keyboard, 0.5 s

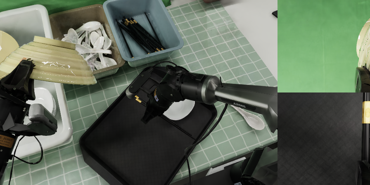R 47 674 281, -15 98 12, 61 0 79, 11. L -219 394 251, 20 -6 98, 1 100 6, 4. Camera 749, 0 89 45, 100 0 0

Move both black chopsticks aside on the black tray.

R> d58 w23 k1 q1 x11 L> x4
